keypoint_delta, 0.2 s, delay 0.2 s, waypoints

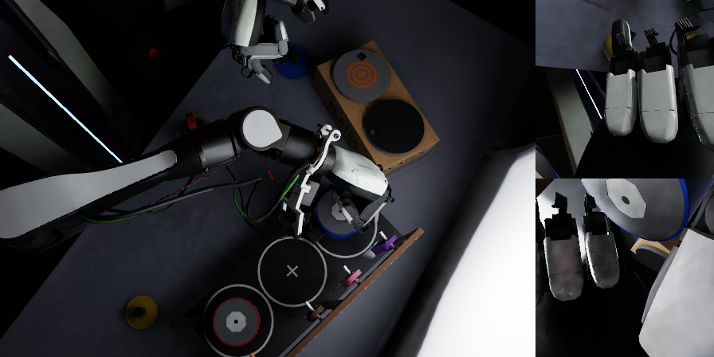R 118 724 140, -1 100 0, -100 -1 -1, 90, tips 39 129 71, 43 9 79, 22 74 7, 36 73 -8, 46 74 -26. L 33 631 409, 21 94 27, -56 34 -76, 90, tips 43 -126 68, 42 -8 73, 24 -71 8, 36 -69 -6, 50 -67 -21. Camera 833, 0 96 28, 100 0 0

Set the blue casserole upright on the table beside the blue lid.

R500502500446498499558500501t502493500i502508500 L500500500497502497504499503t500501500i500500500
